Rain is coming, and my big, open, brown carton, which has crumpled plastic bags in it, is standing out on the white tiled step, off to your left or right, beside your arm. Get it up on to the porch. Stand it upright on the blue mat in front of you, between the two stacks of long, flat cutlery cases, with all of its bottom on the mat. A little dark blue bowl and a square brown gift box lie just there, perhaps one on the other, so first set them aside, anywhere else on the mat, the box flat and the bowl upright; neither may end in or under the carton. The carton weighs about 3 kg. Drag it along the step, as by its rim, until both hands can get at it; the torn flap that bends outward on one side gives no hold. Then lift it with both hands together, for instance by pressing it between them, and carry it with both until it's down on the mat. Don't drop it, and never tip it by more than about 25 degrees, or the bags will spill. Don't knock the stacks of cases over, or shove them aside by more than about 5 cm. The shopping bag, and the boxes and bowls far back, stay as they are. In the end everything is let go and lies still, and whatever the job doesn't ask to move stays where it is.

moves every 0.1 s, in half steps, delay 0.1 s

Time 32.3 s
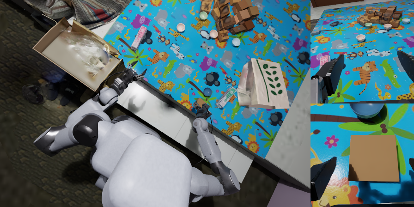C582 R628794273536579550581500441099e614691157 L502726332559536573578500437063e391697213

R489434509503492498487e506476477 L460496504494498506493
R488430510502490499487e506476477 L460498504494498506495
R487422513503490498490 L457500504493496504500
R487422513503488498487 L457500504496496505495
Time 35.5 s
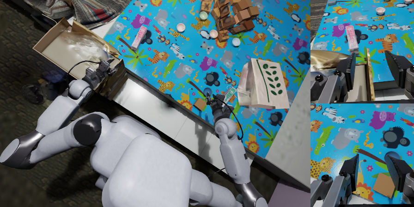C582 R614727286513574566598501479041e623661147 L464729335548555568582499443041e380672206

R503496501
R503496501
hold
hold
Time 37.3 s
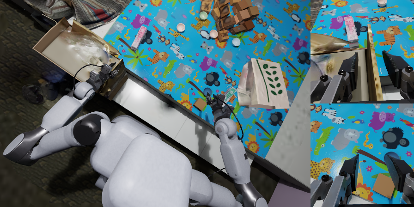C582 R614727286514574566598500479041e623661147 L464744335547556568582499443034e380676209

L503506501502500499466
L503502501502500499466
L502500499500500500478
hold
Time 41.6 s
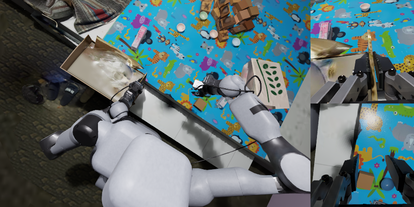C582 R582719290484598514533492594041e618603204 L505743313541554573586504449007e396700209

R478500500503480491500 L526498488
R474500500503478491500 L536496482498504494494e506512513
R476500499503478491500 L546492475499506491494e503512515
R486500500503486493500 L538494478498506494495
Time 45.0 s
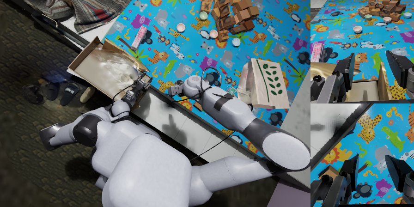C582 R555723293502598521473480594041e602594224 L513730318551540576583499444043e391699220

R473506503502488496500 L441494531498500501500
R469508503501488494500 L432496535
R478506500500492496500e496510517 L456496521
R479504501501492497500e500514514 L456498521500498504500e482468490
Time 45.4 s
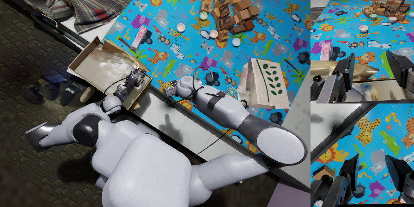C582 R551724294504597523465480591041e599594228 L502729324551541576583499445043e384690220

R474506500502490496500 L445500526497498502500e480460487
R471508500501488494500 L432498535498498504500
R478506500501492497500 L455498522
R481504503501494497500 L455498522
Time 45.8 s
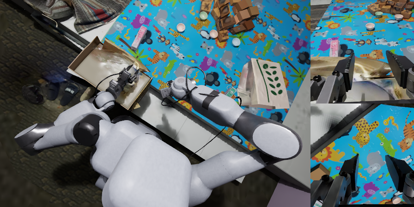C582 R547725294505597524459480589041e597595231 L492729328549543576584499446043e381684218

R476506504502490496500e493512519 L445500526497500502500
R469506503502488496500e493516522 L430502536
R479506497501492497500 L456498524
R479506497500492496500 L452500517498500504500
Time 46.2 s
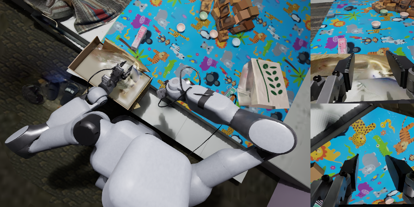C582 R542726295506596526453479586041e595597234 L481729334548545576585499447043e378676216

R476508499501490494500 L442502516495502503500
R469506501501488494500e489516524 L424502523496500505500
R481504500501492497500e501520513 L450502515
R478506500501494497500 L451502508498500504500
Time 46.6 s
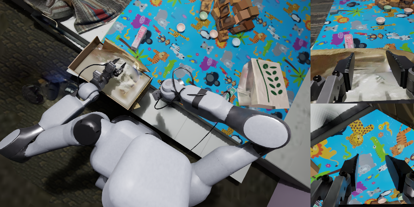C582 R538727296507596528446480582041e592598238 L470729338547548574584499446043e377670213

R475506502502492496500 L441502505495502503500
R469508501501488494500 L421504511494500506500
R481506500501492497500 L447504506
R479504501501492497500e503522515 L447504506496500505500
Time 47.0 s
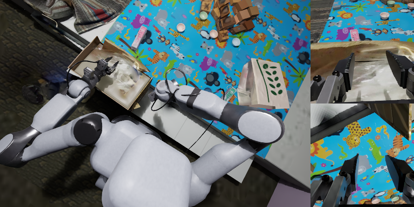C582 R534728296509595529441481579041e589599241 L460729339547551572584499445043e376665210

R476504504502490496500e500526519 L438502504495502503500
R468508502501490497500 L420504509494500506500e502480482
R481506500501494497500 L447504506
R482504502500492496500 L448502508498500504500
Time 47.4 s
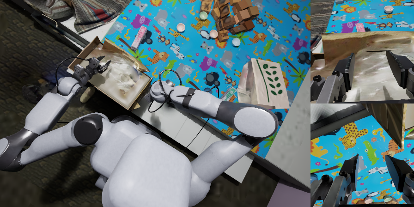C582 R529729297509594531436482574041e587603245 L447730340546555570584500445043e376661207

R476506504501490494500e491522520 L438502504495502503500
R471506502503488493500e494530523 L420504509493500504500
R477506498499494498500 L447504506
R477506498499494498500 L447504506496500505500
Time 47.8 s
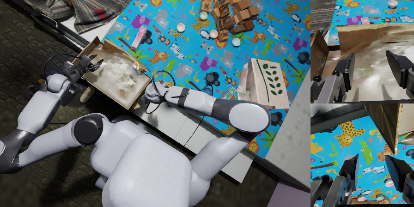C582 R525729297511594533430483570041e586606248 L437730341546557568583499445043e376658206

R476506504502490496500 L441502505495502503500
R469508501501488494500 L424502508494500506500
R477506498499494498500 L449502507
R476506499500494500500 L451502505497502502500
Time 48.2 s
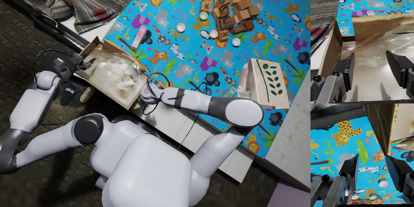C582 R520730298511593535425485565041e586614251 L424730342544561566583500445043e375655207

R479504501502492496500e513562516 L450504504494504502500
R475508497501492497500e514570517 L439504509496500505500
R476508496499494498500 L454502506498500504500
R484506498 L468502502
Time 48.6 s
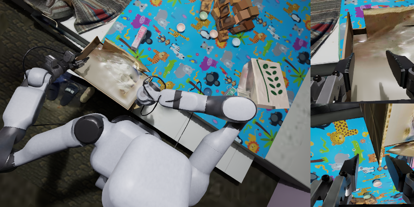C582 R517731298513592538421486560041e588623254 L414731343544564564583499444043e374653209

R487504499498498501500 L475500502497502502500
R488502500500496500500 L479500501
R491502501 L481500503
R491504497499498498500 L483502499
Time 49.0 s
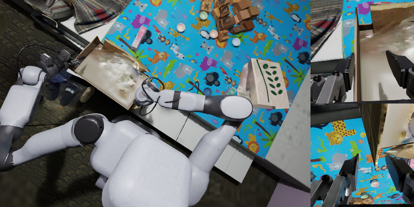C582 R515731299512592538420486559041e588629255 L409731344544565563582499443043e374652210

R492502498 L486502500498500501500
R489504498498498501500 L487500501
R492504498500496500500 L488500500498502501500
R494502499 L490500499
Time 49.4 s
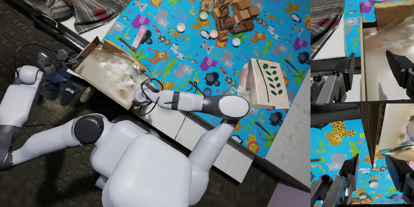C582 R514732299512591539419487557041e589634256 L406731344543565562582499443043e374652210

R495502496 L496500500
R496500498
hold
hold
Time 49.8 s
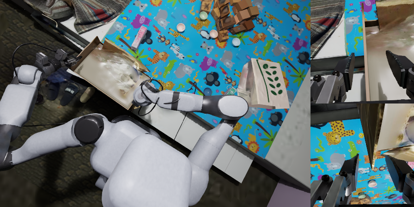C582 R514732299512591539419487557041e589635256 L405731344543566562582499443043e373651211

hold
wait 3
R497518502 L500512500498500501495
R493536504 L498526501498500501495
R488556500497500499492 L497540502500500500493
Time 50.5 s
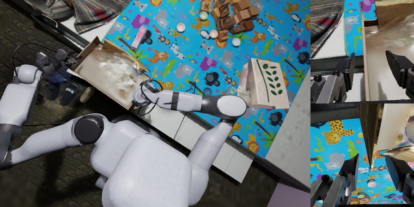C582 R513734299512591539418487556041e589639256 L406732344543566561582500443041e373651212

R487560501498500501492 L496544500500500500495
R487556499497502502494e497580495 L496538500
R494540502498502501495 L497534502499500498495
R493530500 L498534504
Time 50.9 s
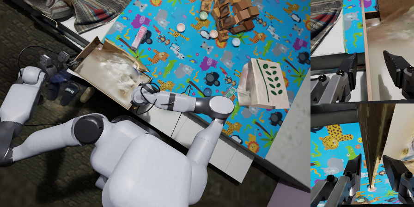C582 R511745300513592538419487557032e588657256 L405740345544566561582500442035e373654214

R495520503 L498532501
R496518500 L498524501
R497514499 L498516501
R499506498 L498516501
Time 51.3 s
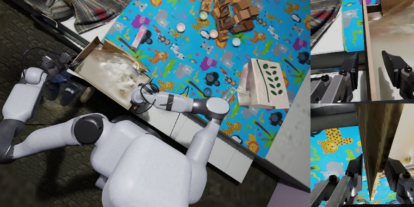C582 R510748301512592538419487557030e588663255 L405745345544566561582499442032e372656216

L498516501
L498518501
L498518501
L500512500
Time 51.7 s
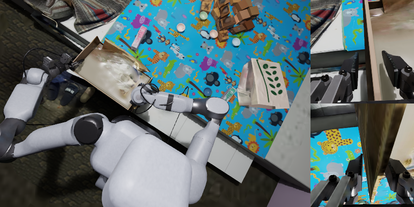C582 R510748301512592538419487557030e588663255 L404748345544566561582499442032e372657217

R500502500500500500470 L500506500500498500468
R500502500500500500470 L501502502500498500468
R500500500500500500481 L503502501500500500479
R498500501500500500490
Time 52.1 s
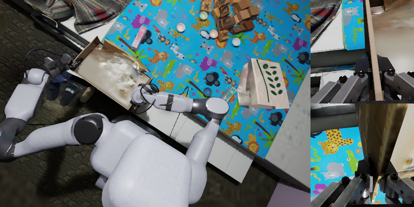C582 R510749300513592538419487557011e588664255 L404749345543566561582499443005e372657217

R498500501500500500490 L500502500500500500495
R500500500500498500490 L502500499500500500495
hold
hold
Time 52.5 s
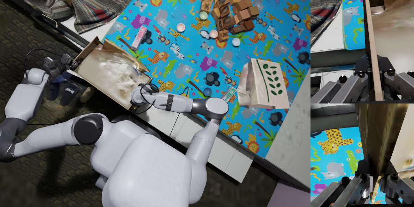C582 R510748300513592538419488557011e588664255 L404749345543566561582499443005e372657217

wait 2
R500496500 L500496500
R499490498 L500490500
R499482498 L499482498
R497472499 L499472498
R498460501 L501460502
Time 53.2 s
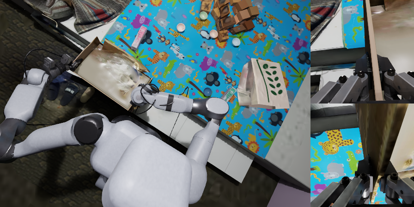C582 R510748298512592536418489557010e588663255 L404748343543568560582499443006e372656216

R500450507 L502448506
R504442507e507438507 L507438507
R508438505e510422508 L512432507
R513436506 L515432505
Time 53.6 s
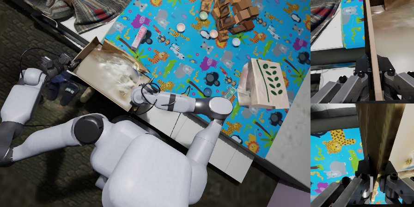C582 R511741297512593536419489557010e589657255 L404742342543568559582498443005e373653213

R512438504 L515432505
R511438502e511430495 L516432502
R513438501e509418496 L514432500
R515438505506500498490 L516432502
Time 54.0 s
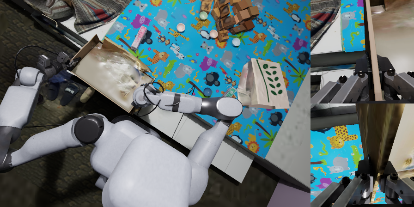C582 R514730295512593536418489557010e592644254 L407732339543568559582498443005e374649208

R513438506 L517430504506500498495
R511438502e510430486 L516432502
R512438500e510418482 L516434499
R514438503 L516432502
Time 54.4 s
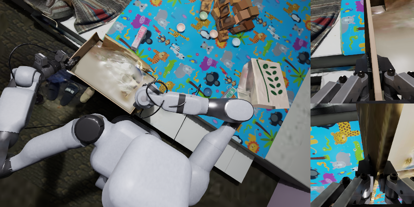C582 R517721293513593535419489557010e594633252 L410722337543568560582498443005e376646204

R512438504 L516432502506502498495
R513438501e510432475 L514432500
R512438500e506422470 L516434499
R514438503507500500491 L516434499
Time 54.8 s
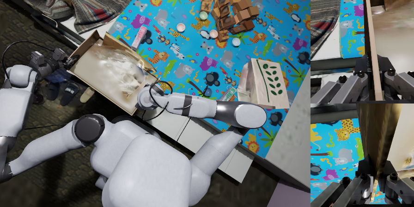C582 R519712290513593536419489557010e596622248 L413713336543568559582498443006e377644201

R514438503 L514432500
R513438501e506434465 L513434499
R511438502e500424460 L515436497
R515438505 L515434497
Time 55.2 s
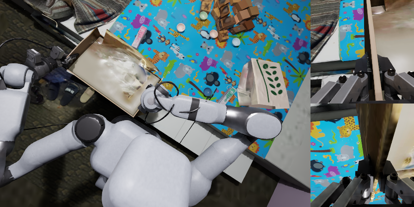C582 R522703288512593536419489557010e598613242 L415704334543568560582498443006e379642198

R515438505 L516434499
R513438501e502442456 L515434497
R513438501e497432452 L514436496
R515438505 L515436497e510470486
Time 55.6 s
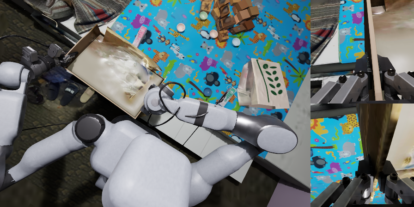C582 R524694286512593536419489557010e599603235 L418695332543568560582498443006e380639195

R515438505 L515436497e510466489
R513438501e499450451 L514436496
R512438500e493442445 L514438496
R512446507 L512446497
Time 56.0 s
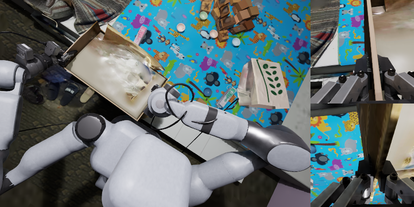C582 R527685284512593536418489557010e599595227 L421685330544567560582498443006e382635193

R509454511 L510454501
R504468509e490470473 L504468502e507480496
R500478512e489474479 L502480503e505482497
R500482514 L500484504
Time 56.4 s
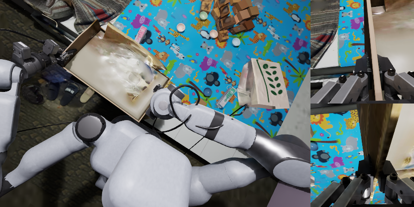C582 R529680283512592536418489557010e599589221 L422680329543567560582498442006e383632192

R499484513 L502484506
R499484513 L502484506
R499484513 L502484506
R498488511 L500488504
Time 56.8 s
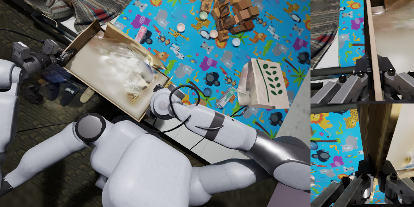C582 R529679284513592537418488557010e598588220 L422679330543567560582499443006e383632192

R497492507 L499492503
R498494504 L501496502
R498496501
hold
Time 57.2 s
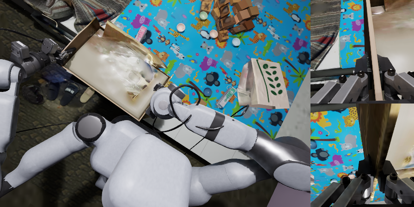C582 R529678285513592538419488557010e598588220 L422678330543566561582499443006e383632192

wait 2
R507500503 L510500501
R514500503 L516500502
R525500505e502484470 L525500503
R533504503e502480466 L535502503
R544502505 L547500506e494488513
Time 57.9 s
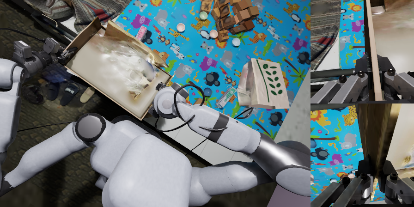C582 R532678286512592538419487557010e600587217 L425678331543566561582499443006e382631193

R549504506 L552500507e492484517
R558506508 L560502509
R565508508e524504456 L568504509
R569506508e520502454 L572502508
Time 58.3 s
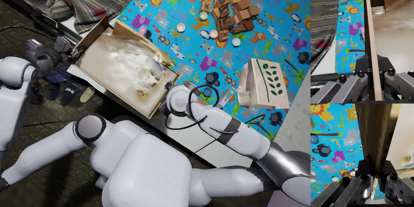C582 R544678288512591539418487556010e605588208 L437678333543566561582499443006e380630197

R570504509 L572500508e483488540
R569502510 L570500509e483484544
R566504510 L569502510
R566506510 L569502508
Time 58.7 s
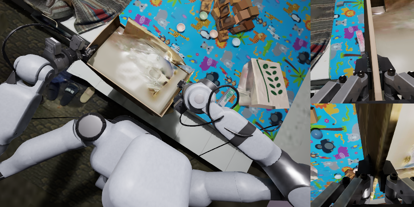C582 R558677290512591539418487556010e610590200 L451678335544566561582498443006e376629206

R566506510e517512467 L569502508
R566506510e514510470 L570502509
R566504510 L570500509
R566502510 L569498510
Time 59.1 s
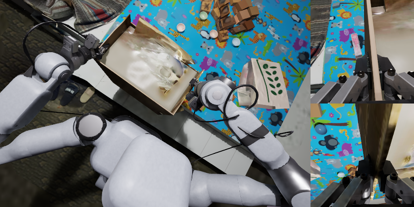C582 R569678292513591539418487556010e614594194 L463678337543566561583498444006e373629218

R564502511 L570498512e482534600
R562504515 L567498516e485548612
R561504517 L565496520
R556506523 L562494526
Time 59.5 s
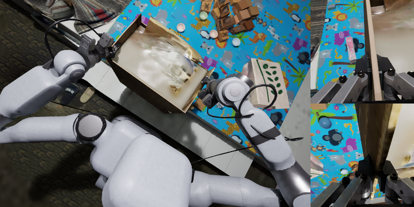C582 R585677296513591539418488556010e618598190 L478679340543567560582498443005e370635241

R552506526 L558494531e510538615
R550506532 L556494538e517546615
R549506535 L555494541
R544506543 L551496546
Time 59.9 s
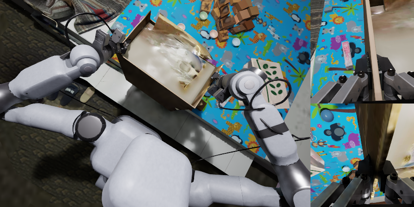C582 R595677301513591539418488556010e619600191 L488679345543567560582498443006e372640260

R541508545 L547496551
R540508548 L545498554
R540508550 L546498556
R541506552 L544496557
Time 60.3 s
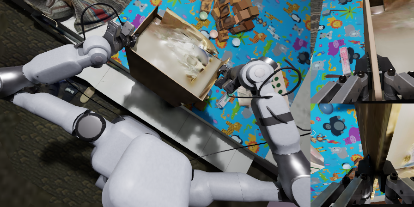C582 R604678311513591539419487557010e619602196 L497680355544567560582498443006e379643277

R541506552 L544496557
R540506550 L544496557
R538506552 L543496555
R538508552 L541496557e544486553
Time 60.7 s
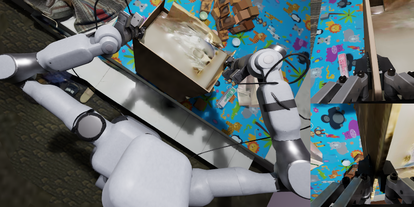C582 R613679321513591539418488557010e618604204 L506680365544567560582498443006e387645290

R536508548e494522547 L539498553e539478546
R520504530e498516530 L524492537
R512512523 L516500528
R509522521 L514512525
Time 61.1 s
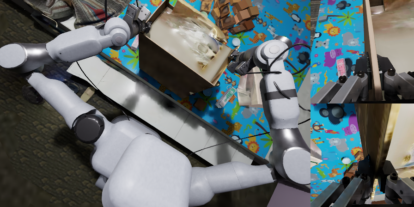C582 R620681329513591538419487557010e618607211 L513682373544567560582498443006e393644298

R507522515 L511512521
R500522507 L506512513
R498522504 L503512508
R497522502 L502512506
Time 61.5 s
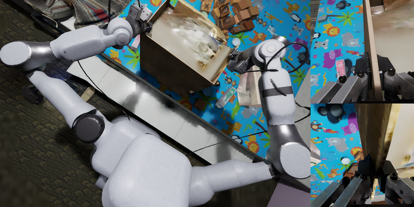C582 R622685331512591539419487557010e618610214 L515687376544567560582498443006e395644299

R496518500 L502508506e502488503
R496514500 L502504506e502486503
R496514500 L500500507
R494514502 L500500507
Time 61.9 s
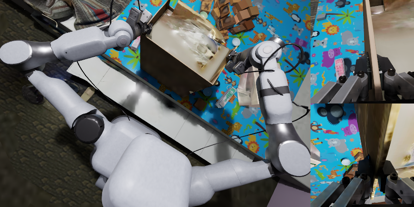C582 R622688332512592538419487557010e618611214 L515690376544567560582497443006e395643299

R496516500 L502504506
R496510498 L502500506
R496506498 L500494504
R493504497e493490504 L500494504
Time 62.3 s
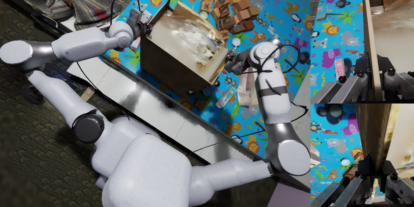C582 R622690332513591539419487557010e618612214 L515691376544567560582497443006e395643299

R493504497e493490504 L500494504
R494504499 L499494506
R494504499 L499494506
R494502499 L498494504
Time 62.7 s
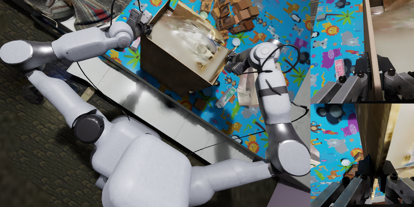C582 R622690332512591539419487557010e618611214 L515691376544567560582498442006e395643299

R494502499 L499496503
L499496503
L501496502
hold
